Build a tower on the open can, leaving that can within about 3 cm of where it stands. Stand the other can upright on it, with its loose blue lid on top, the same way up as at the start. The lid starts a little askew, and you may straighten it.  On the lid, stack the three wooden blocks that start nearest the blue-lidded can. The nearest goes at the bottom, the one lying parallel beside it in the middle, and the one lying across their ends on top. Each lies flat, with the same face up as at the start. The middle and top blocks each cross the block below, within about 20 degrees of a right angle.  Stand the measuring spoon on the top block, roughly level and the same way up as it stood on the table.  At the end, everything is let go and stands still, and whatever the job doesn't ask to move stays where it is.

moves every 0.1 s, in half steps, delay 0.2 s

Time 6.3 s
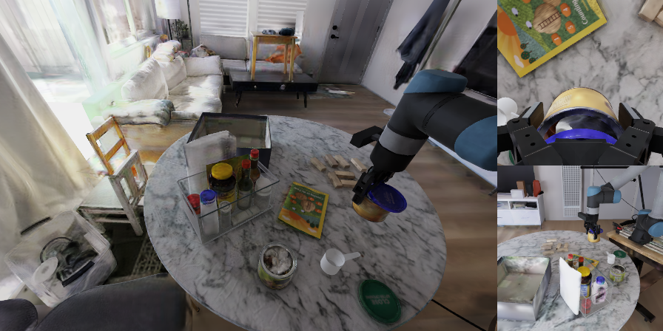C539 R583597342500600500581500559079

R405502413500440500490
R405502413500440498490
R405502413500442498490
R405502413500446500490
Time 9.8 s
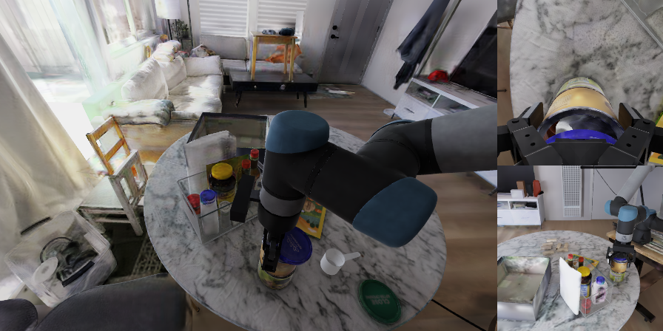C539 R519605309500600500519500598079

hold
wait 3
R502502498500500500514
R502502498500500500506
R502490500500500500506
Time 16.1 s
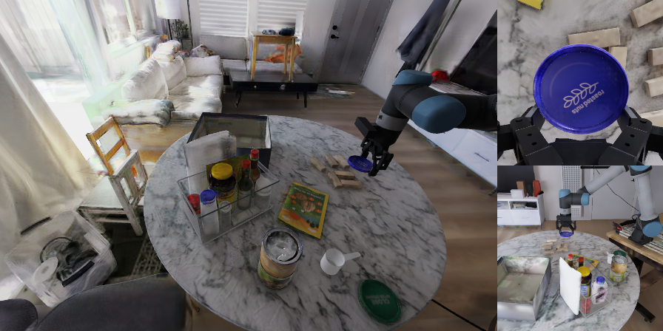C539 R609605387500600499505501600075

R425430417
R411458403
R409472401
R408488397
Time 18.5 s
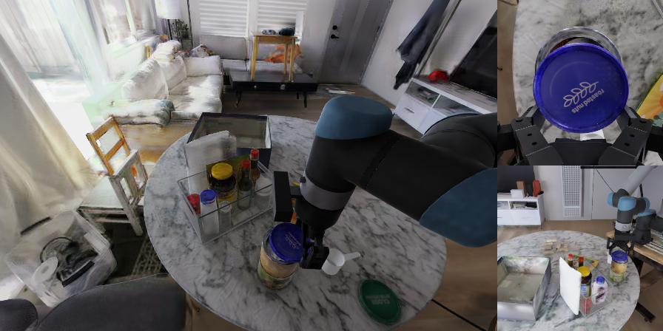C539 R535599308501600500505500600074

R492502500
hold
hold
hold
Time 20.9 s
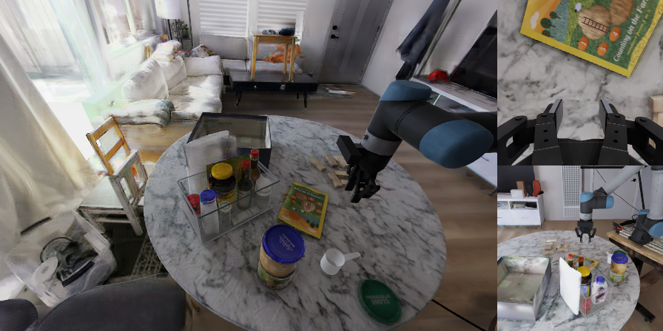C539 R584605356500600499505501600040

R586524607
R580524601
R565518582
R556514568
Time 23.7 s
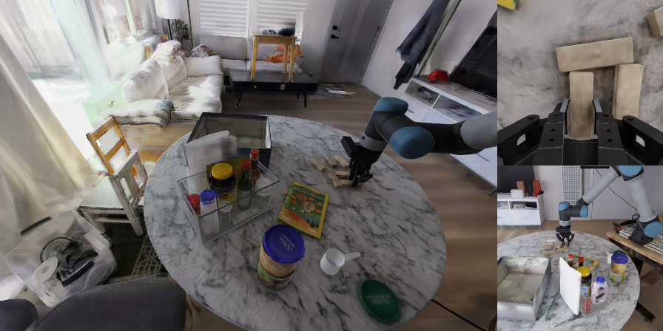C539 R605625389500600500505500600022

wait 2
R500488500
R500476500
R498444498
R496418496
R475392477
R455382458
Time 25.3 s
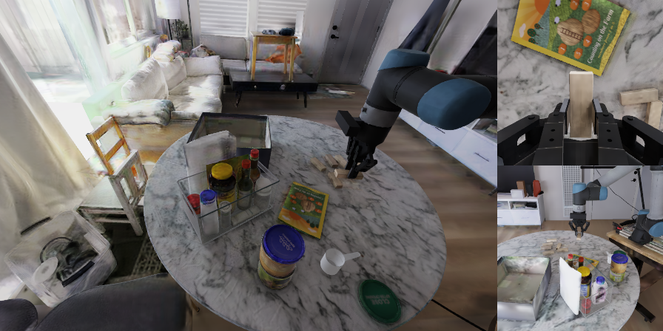C539 R579592361500600499505501600022

R398472392
R396472390
R396474390
R396474390
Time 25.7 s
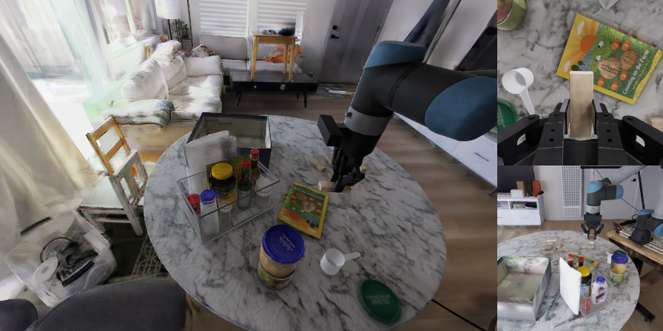C539 R560587342500600500505500600022

R396478390
R396480390
R407502403
R417520417
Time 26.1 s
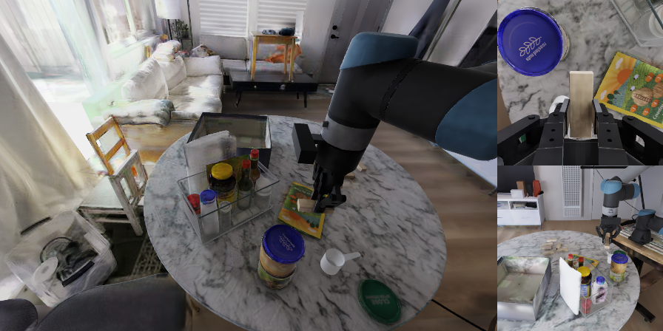C539 R541583322500600499505501600022

R450538450
R471544473
R492536494
R496526498
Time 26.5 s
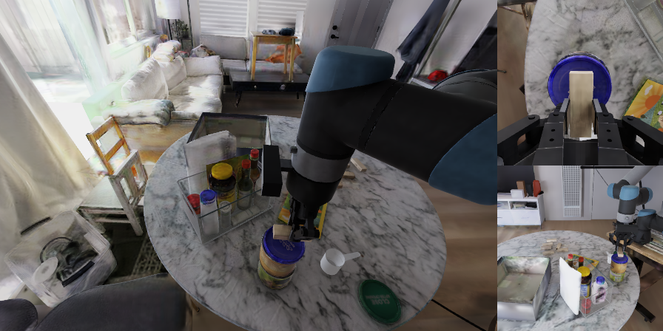C539 R529587308500600500505500600022

R498512500
R500506502
hold
hold
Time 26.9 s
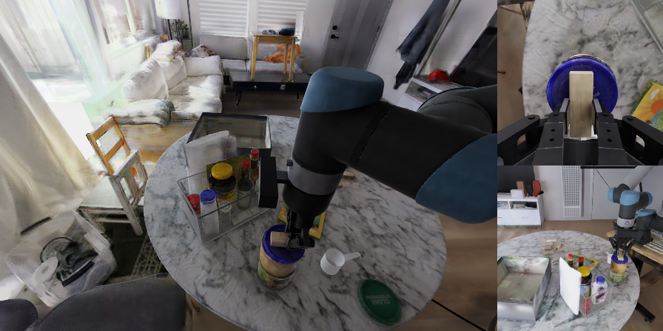C539 R528591308500600500505500600022

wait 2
R498500500500500500518
R498500500500500500518
R498488500500500500518
R500478502500500500510
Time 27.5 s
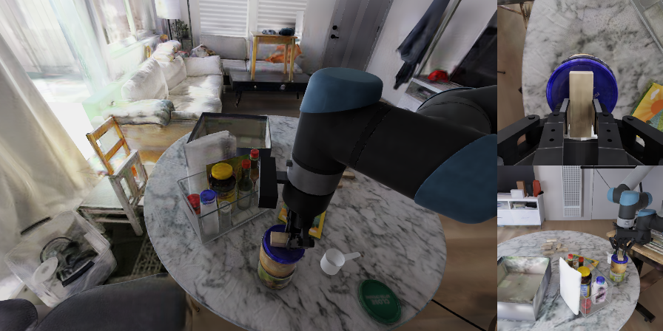C539 R528591308500600500505500600026

R508454510
R513438516
R542450552
R567476580
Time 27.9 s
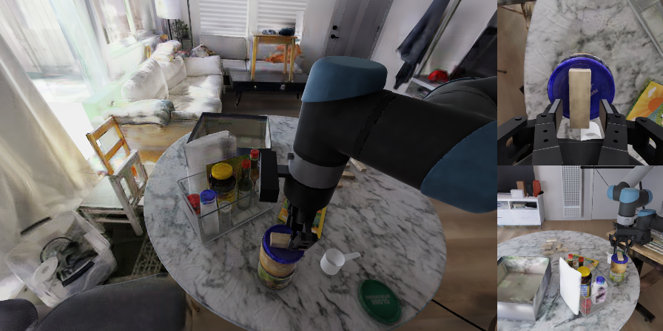C539 R529587308501600499505501600040

R590508605
R590522605
R592534603
R590538603
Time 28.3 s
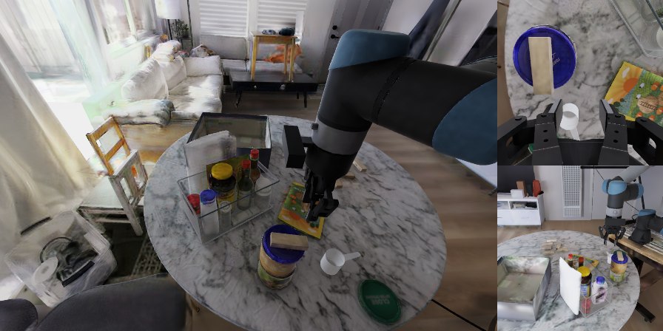C539 R540583323500600500505500600040

R592540603
R590542603
R592542603
R590542603
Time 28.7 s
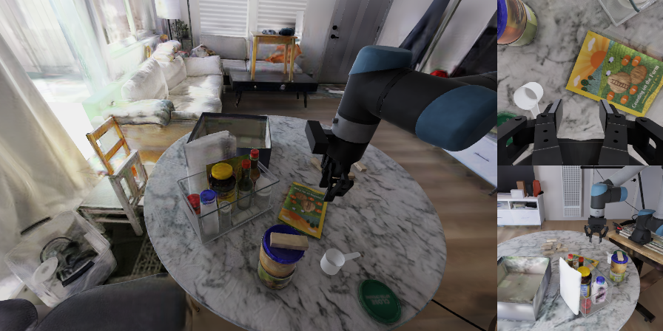C539 R556590341500600500505500600040

R592540605
R590540605
R590540607
R590540607
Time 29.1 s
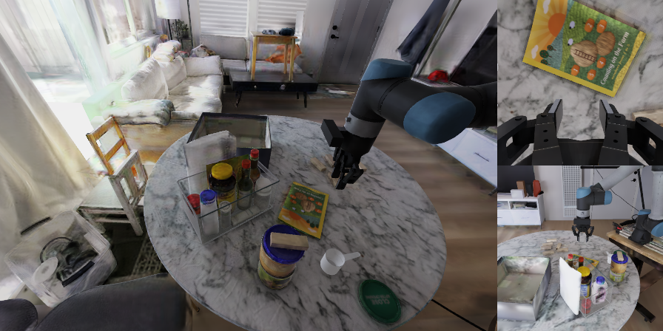C539 R573597360500600499505501600040

R590540607
R592538605
R588538603
R588538601
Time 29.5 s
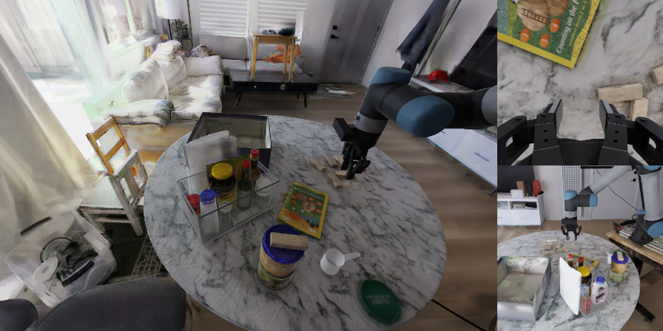C539 R589604379500600499505501600040

R575534587
R563528574
R540516549
R529512535
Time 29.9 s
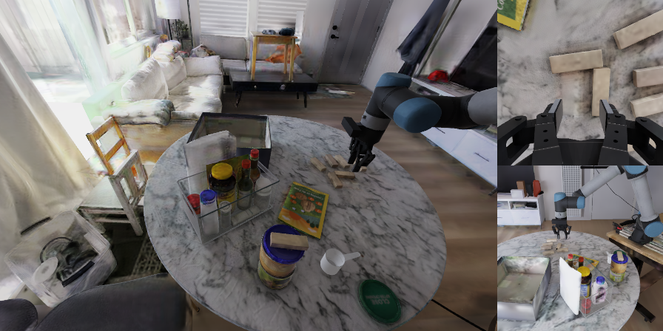C539 R603611396500600499505501600040

R513506514
R508504506
hold
hold
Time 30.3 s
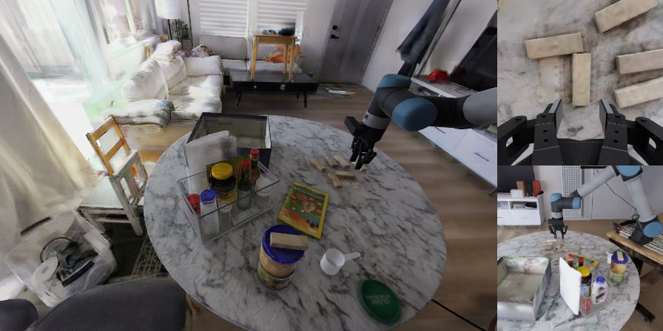C539 R608613401500600500505500600040

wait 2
R494506500
R488512500
R476530501
R468546501500502500500
R472556501
R484554497
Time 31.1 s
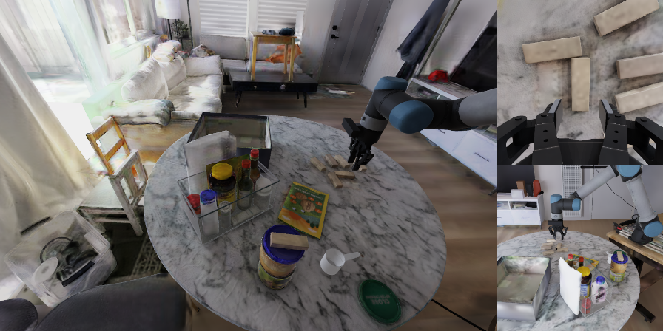C539 R606616402500600500505500600040

R494540498
R496530496
R496516498
R496508496
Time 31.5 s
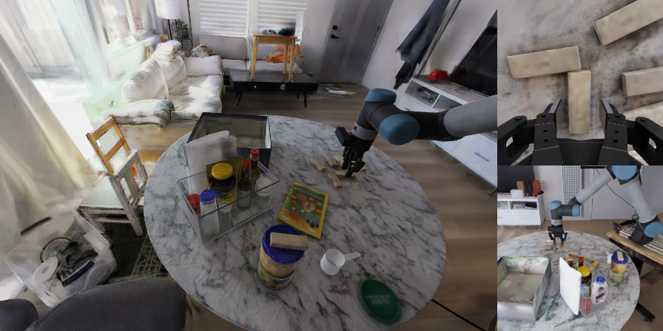C539 R604624402500600500506500600040

R496502496500500500460
R498500498500500500460
R498498498500500500462
R498498498500500500477
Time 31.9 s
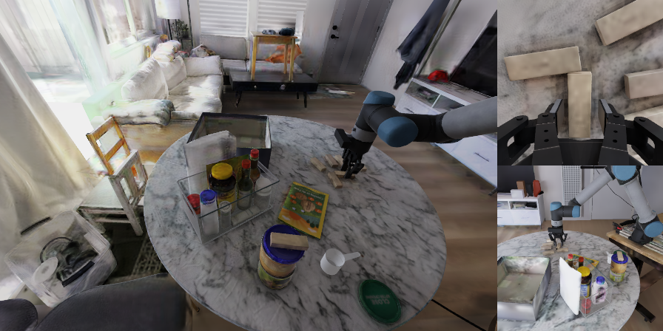C539 R604625402500600500506500600030

R498500498500500500478
R498498500500500500478
hold
R500488500
R500476500
R498446498
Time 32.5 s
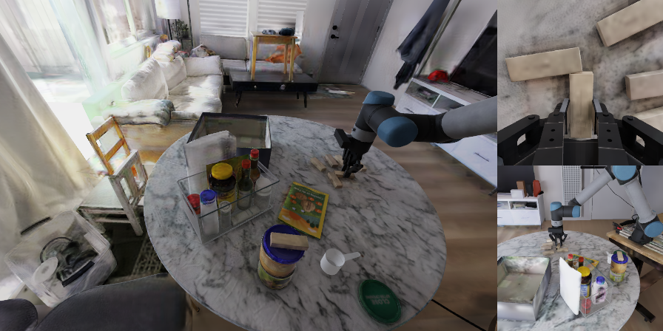C539 R603625402500600499506501600022

R496422498
R479394477502504500490
R463384459502506500490
R439390428502522500490
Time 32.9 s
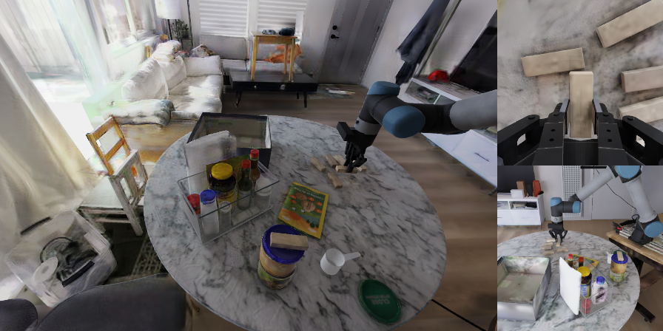C539 R603616401500600499506501600022

R427408413500536500490
R414430397500558500490
R412442393500570500490
R408456389500580500490
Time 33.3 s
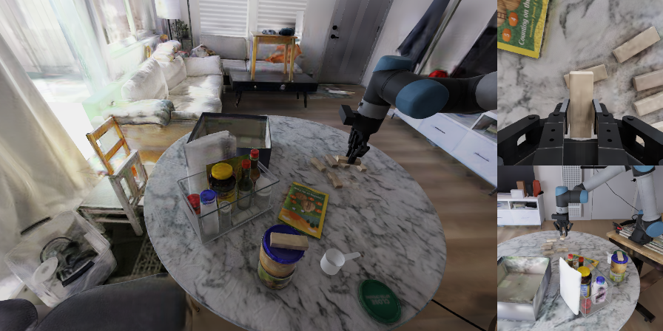C539 R592598388500600500522500598022

R408462387500580500490
R408470387500580500490
R406470385500580500490
R406472385500580500490
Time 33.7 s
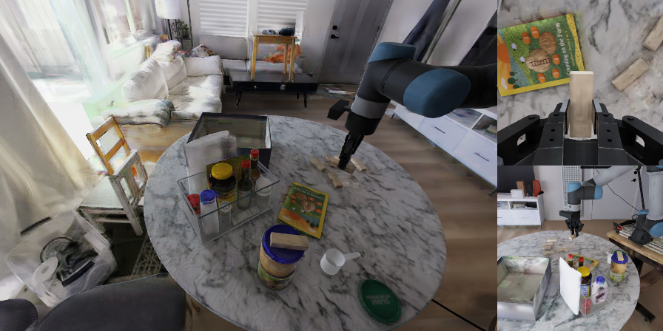C539 R576590368500600500565500576022

R406472385500580500490
R406472385500578500490
R408472385500576500490
R408472385500562500490
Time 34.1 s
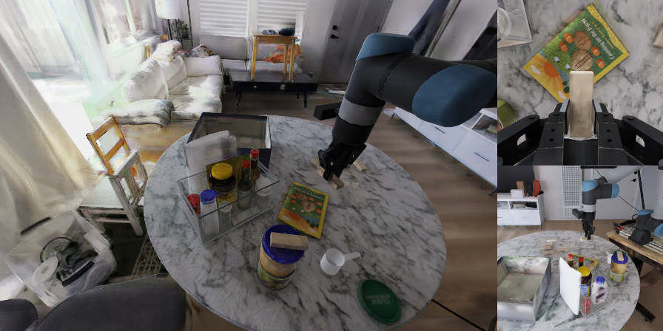C539 R559585348500600500593500536022

R408474385500550500490
R406480385500528500490
R406484385500516500490
R416504399
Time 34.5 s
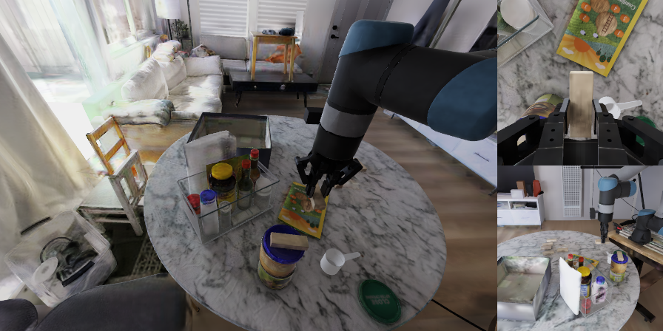C539 R542580327500600500600500499022

R427522413
R456540450
R477544473
R496536496
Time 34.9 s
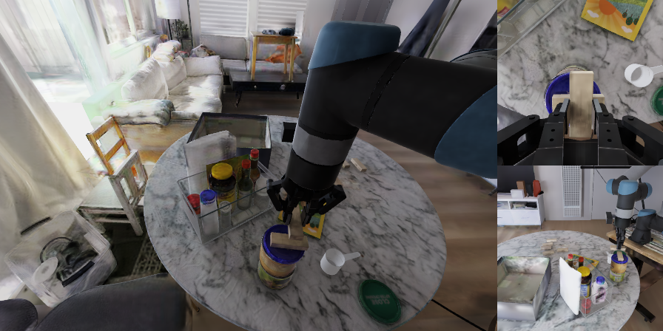C539 R528581310500600500600500495022

R498526496
R500514500
R500508500
R500504500
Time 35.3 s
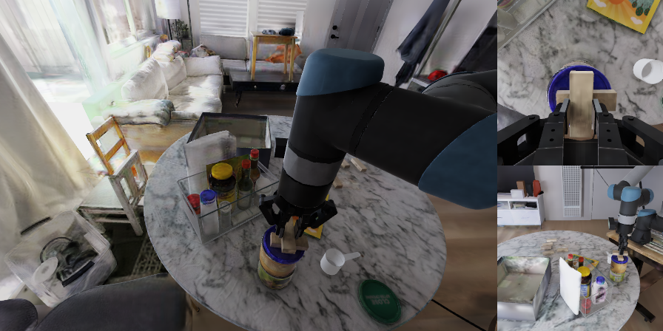C539 R526587308500600500600500495022

hold
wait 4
R500500500500500500518
R500500500500500500518
R500490500500500500518
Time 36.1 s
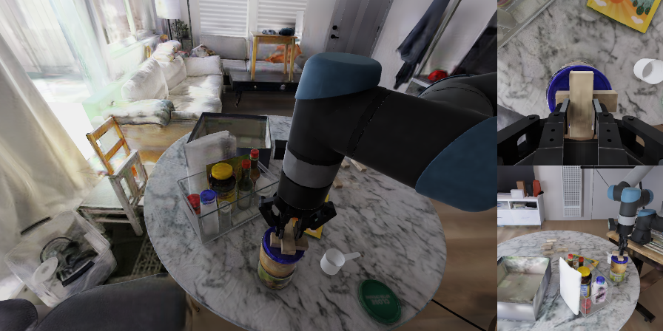C539 R526587308500600500600500495022

R500478500500500500510
R510454512
R519436525
R550456564
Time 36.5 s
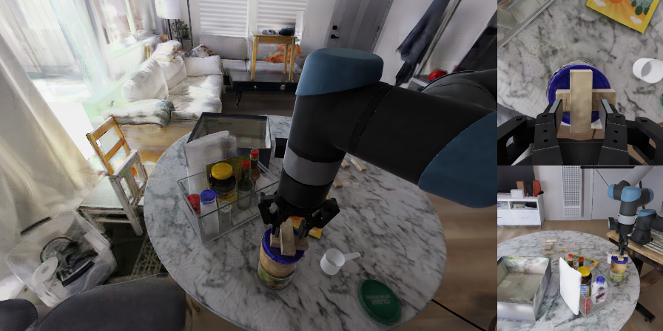C539 R526585308501600500600499495040

R573490593
R590528613500496502500
R590538613
R590548611500492500500
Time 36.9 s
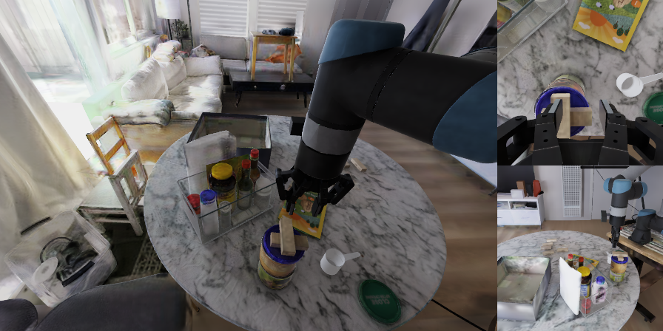C539 R535581319500600500600500495040

R590550611500492500500
R590554611500492500500
R592554611500492500500
R592554609500492500500
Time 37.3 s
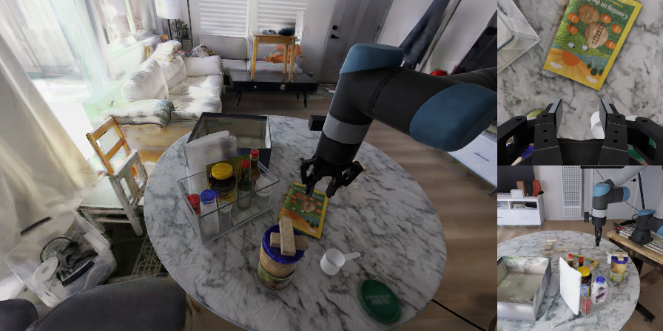C539 R551589339500600500600500499040

R592552609500492500500
R590552611500492500500
R590550613500492500500
R588550613500492500500
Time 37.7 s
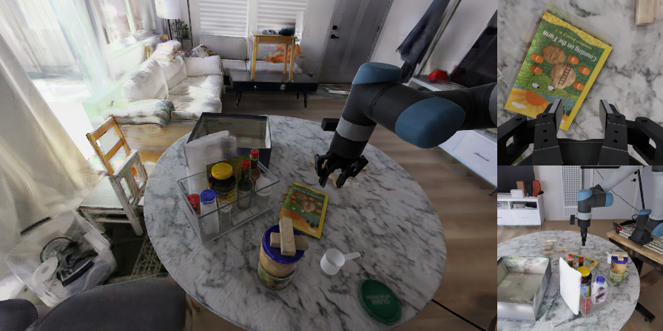C539 R568599359500600499600500504040

R588550611
R577544597
R567536582502498500500
R544522558
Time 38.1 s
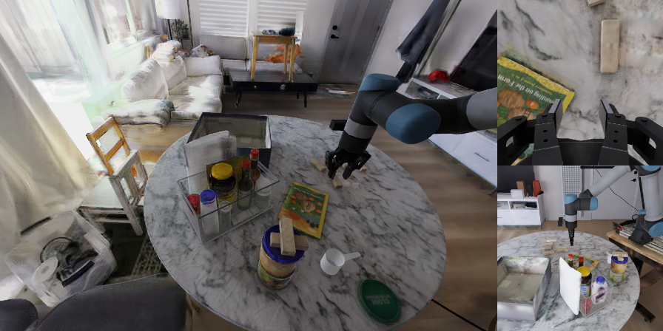C539 R583608378500600499600500508040

R531514541
R513504518
R508500510
R502498504
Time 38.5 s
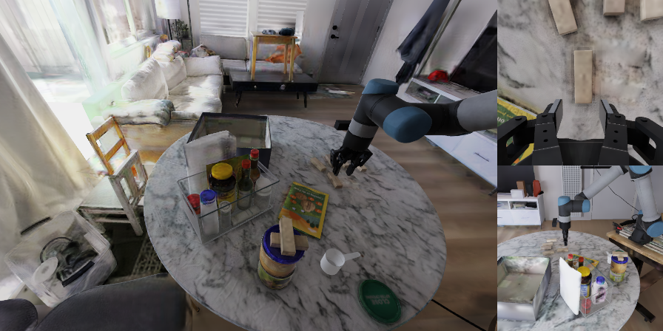C539 R591613387500600500600500509040

R502496504
R502496504
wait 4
R500506506
R498512512
R495530522
R495546528500498500500
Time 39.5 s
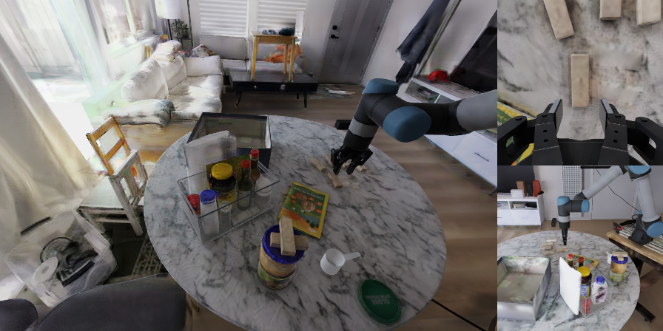C539 R591613389500600500600500509040

R495554522
R496554512
R498540502
R498532498
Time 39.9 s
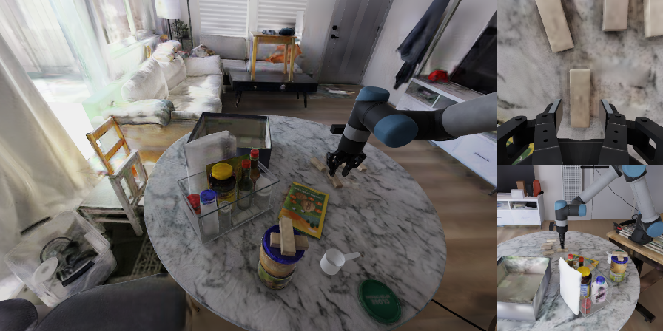C539 R591621393500600500600500510040

R498516496
R498510496
R498504496498500500460
R498504496498500500460
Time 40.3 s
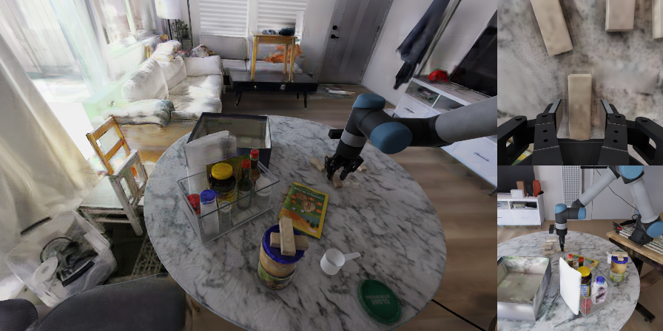C539 R591625393500600500600500510040

R498502498498500500462
R498502500500500500477
R498500498500500500478
R498498498500500500478
